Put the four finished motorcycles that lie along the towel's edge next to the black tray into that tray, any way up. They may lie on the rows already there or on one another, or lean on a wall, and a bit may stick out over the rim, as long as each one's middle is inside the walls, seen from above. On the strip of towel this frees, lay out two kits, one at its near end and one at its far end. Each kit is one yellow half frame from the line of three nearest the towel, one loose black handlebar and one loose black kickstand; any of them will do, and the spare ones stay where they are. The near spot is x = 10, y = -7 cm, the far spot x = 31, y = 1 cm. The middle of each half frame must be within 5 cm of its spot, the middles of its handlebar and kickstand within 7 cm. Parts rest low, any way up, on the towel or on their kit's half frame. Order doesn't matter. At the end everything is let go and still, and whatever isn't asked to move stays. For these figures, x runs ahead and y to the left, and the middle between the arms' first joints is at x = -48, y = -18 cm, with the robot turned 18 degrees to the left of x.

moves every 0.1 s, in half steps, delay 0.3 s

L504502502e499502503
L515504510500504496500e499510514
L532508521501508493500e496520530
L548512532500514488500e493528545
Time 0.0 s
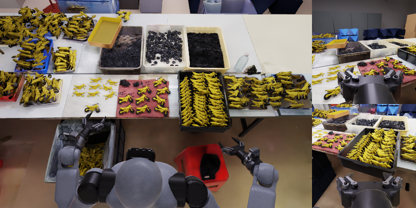C560 R607769346471561574593501536090e598735206 L416763382533523592594497467090e396774229

L567514540499518487500e492532560
L582516548499522487500e491536574
L604516549499528487500e492538587
L619516552499532487500e492536599
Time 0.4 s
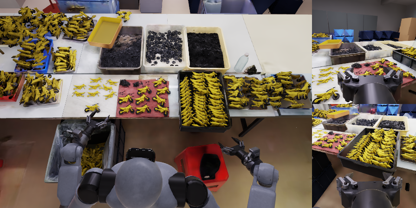C560 R607769346471561574593501536090e598735206 L424764386540521589591492460090e395777235

L633514551498534488500e492530611
L644516547498536492500e489522619
L652516540496540498500e490512628
L654520532497542502500e488502633
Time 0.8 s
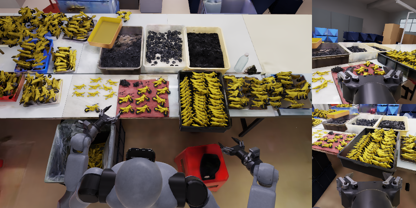C560 R607769346471561574593501536090e598735206 L445767396559516579581483443090e394784253

L647524524496542509500e488490636
L638534516495540515500e488478633
L621538514496538521500e489466630
L602550509496536525500e488454624
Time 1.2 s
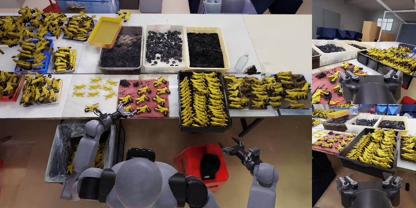C560 R607769346471561574593501536090e598735206 L479771404581518556559481421090e391785281

L578556511498530529500e487444615
L552564514497526531500e489436605
L529566518496522534500e488432596
L503564526497516536500e489428587
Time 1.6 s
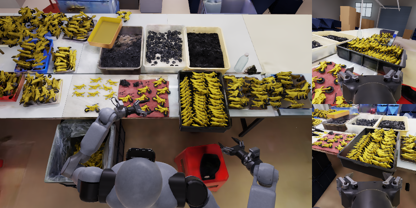C560 R607769346471561574593501536090e598735206 L499778405588531536542486410090e390779303

L485560529498512533500e489428573
L469554534498508533500e491430561
L458548535499506531500e492436551
L457536534500504525500e492444539
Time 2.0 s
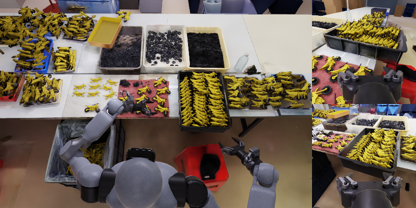C560 R607769346471561574593501536090e598735206 L503791409582553521530493405090e387765322

L458528531500500521500e493454529
L465520524500500516500e496466521
L477512516499500510500e498478513
L486506508e498490505
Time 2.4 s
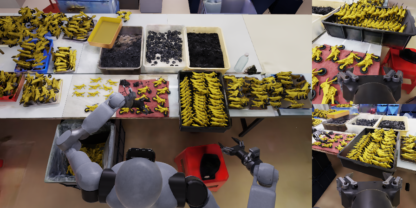C560 R607769346471561574593501536090e598735206 L496799415572567519528498404090e386754331

L494502501
L496502500
hold
hold
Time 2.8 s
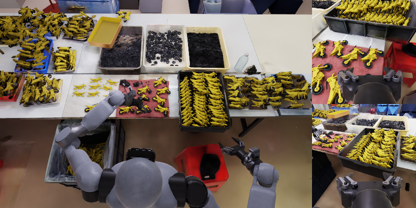C560 R607769346471561574593501536090e598735206 L493800417569570519528498404090e386751333

L498502501500500500460
L498502501500500500460
L498500501500500500469
L498502501500500500487
hold
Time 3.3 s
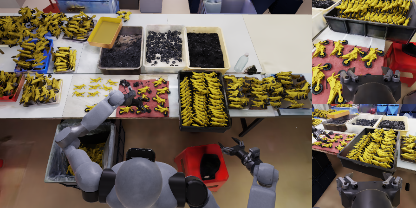C560 R607769346471561574593501536090e598735206 L493800417569570519528498404071e385751333

hold
hold
hold
L518524504
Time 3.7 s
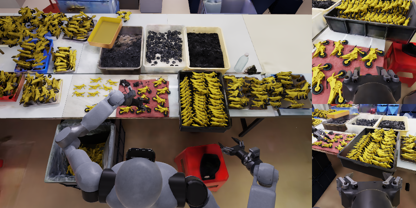C560 R607769346471561574593501536090e598735206 L493800417569570519528498404050e386751333

L536546507500502500500
L539548501
L534550504e524504518
L536554512e528502521
L532548507
L522528506
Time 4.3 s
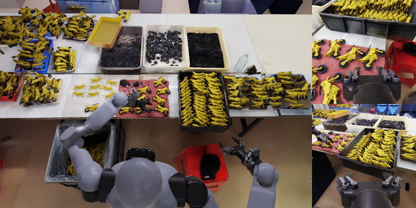C560 R607769346471561574593501536090e598735206 L499808419570569518527498404050e391754335

L513518506
L508512502501500502469
L503508498500500500469e501494506
L503502498500500500478e500492504
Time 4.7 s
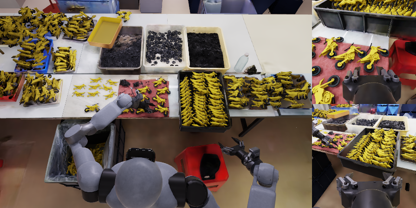C560 R607769346471561574593501536090e598735206 L504815420569570518527498404050e394754338

L500502500501500502486
L498500501501500502486
L500500500500500500486
L500480500
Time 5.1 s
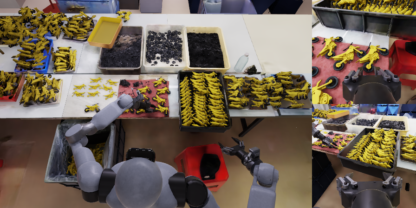C560 R607769346471561574593501536090e598735206 L505816420570570518527498404033e395754338

L500458500
L503414501
L506380503e481440520
L506362506e482426524
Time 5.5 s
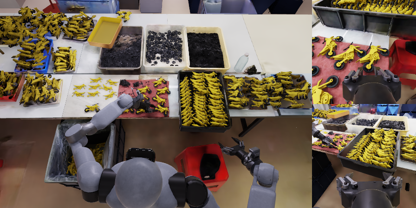C560 R607769346471561574593501536090e598735206 L504814420569570518527498404033e394751339

L500368504
L502424499
L504472500e497474506
L502502496e499488503
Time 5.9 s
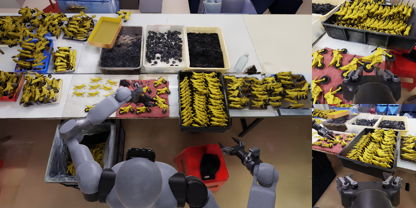C560 R607769346471561574593501536090e598735206 L504789420569570518527498404033e391742342

hold
hold
hold
hold
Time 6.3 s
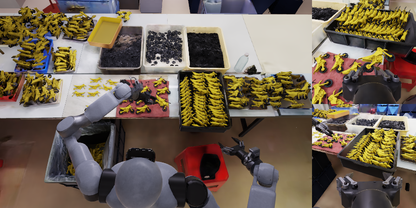C560 R607769346471561574593501536090e598735206 L505786420569570518527498404033e390737343

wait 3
L520500495500504500490e512496509
L569500484498510497490e539490528
L633498466495520496490e576478553
L674500450496526498490e609466567
L688500442500528500490e628452568
L677504439502526503490e634444557
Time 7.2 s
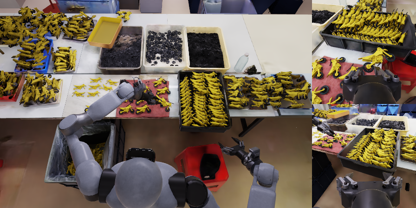C560 R607769346471561574593501536090e598735206 L518786417572568512520496402033e398734348

L651506446504522507490e628442542
L612506459506516506490e604450526
L566506479505508504490e564466512
L523506496e528486505
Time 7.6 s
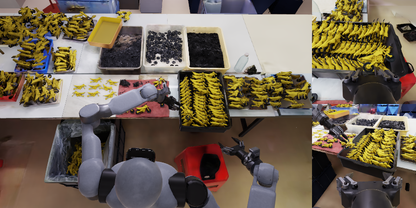C560 R607769346471561574593501536090e598735206 L551785406573568499503496400033e418727358

L502504503
hold
hold
hold
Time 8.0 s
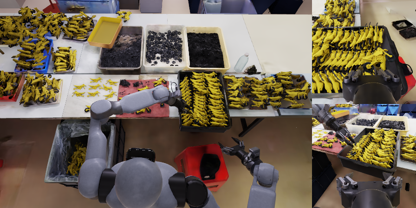C560 R607769346471561574593501536090e598735206 L563786401572570497497498400033e431721361

L503532501
L507562501
L507576496
L506552494e516508500
L504528500e513494502
L501512502501502502517
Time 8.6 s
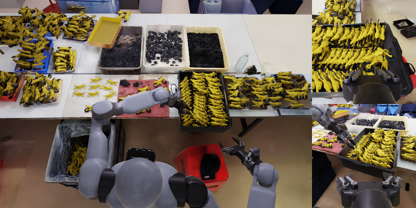C560 R607769346471561574593501536090e598735206 L564795401572570497497499400033e432723361

L498506501501500502517
L498500501500500500514
hold
hold
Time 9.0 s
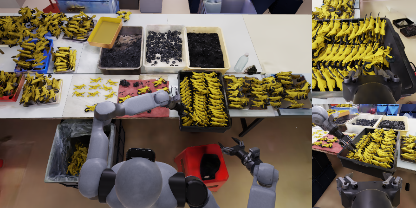C560 R607769346471561574593501536090e598735206 L565798401572570497497498400040e434724361

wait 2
L494454501
L488406502
L497416502
L505464497
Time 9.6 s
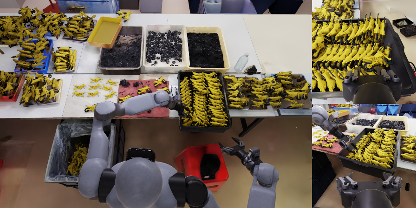C560 R607769346471561574593501536090e598735206 L563797401571571497497498400048e433722362

L504502491
L502504492
L502504492
L502502492
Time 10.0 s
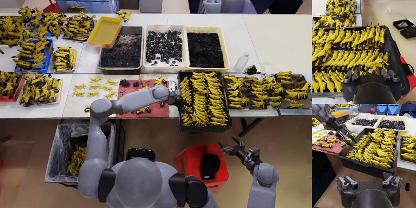C560 R607769346471561574593501536090e598735206 L563785403572570498498499400048e430718362

L502502492
L503502494
L503502494
L503502494
L502502495
L502502495
L503502494
L480504521499498498500e490504499
L415512585500492496500e455514493
L319530660500482496500e412528483
L233550693501476497500e385536471
L319536619499482498500e428522479
L309544588498484504500e433520476
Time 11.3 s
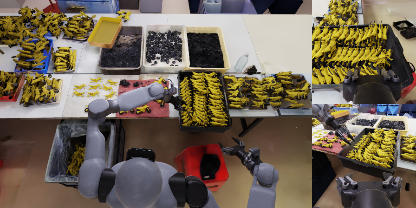C560 R607769346471561574593501536090e598735206 L552787412573568499499499400048e426719361

L290548560498494504500e433522471
L283552568498484505500e432518470
L403526528499492503500e472508486
L498504497
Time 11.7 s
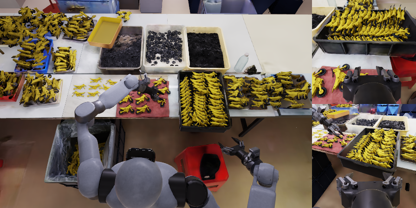C560 R607769346471561574593501536090e598735206 L502797438572569506510499400048e409724356

L510500494
L503500498
L503500498
L503500498
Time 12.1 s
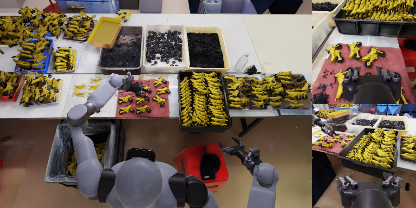C560 R607769346471561574593501536090e598735206 L489800442571570509514499401048e403726353

L503500498
L503500498
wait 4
L521524500500498500500
L539548503
L537548500
L530546504
L529552511
L531550506
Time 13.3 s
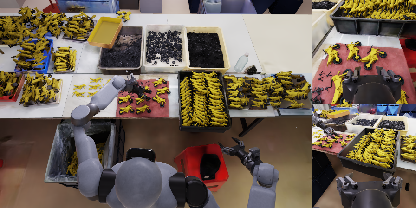C560 R607769346471561574593501536090e598735206 L495805442571570509514499401049e406728354

L518534504
L506522506
L500512504501498502470
L500508500498498501470
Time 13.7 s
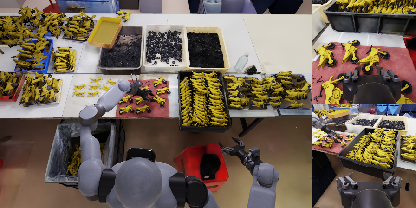C560 R607769346471561574593501536090e598735206 L501814442571569509513498401049e413733356

L498502501498500501478
L498502501500500500486
L498502501500500500486
L498502501500500500486
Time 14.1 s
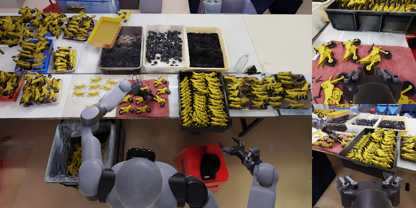C560 R607769346471561574593501536090e598735206 L502815443571570509514498401033e415734356

L498482501
L498460501
L498414501
L499382503
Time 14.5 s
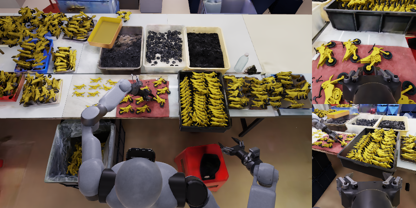C560 R607769346471561574593501536090e598735206 L502815443571570509514498401033e414733356

L505366504
L505368502
L503418501
L502466503
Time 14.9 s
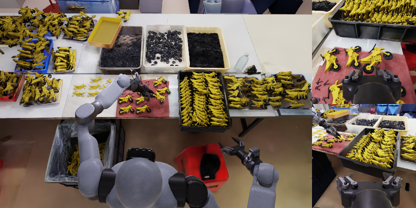C560 R607769346471561574593501536090e598735206 L501796443570570509515498401033e410725356

hold
hold
hold
L537504488501502497490e512504505
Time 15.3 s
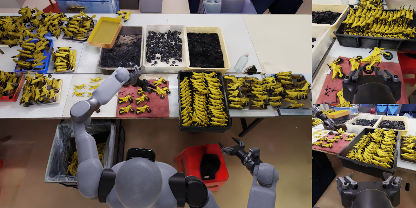C560 R607769346471561574593501536090e598735206 L502786443571570509514499401033e409720356

L638508456502510492490e550518515
L751510403503522485490e597534525
L689504416499518487490e573526519
L686498399498518485490e576526512
L695490398501512481490e583530508
L693488374497518483490e582528506
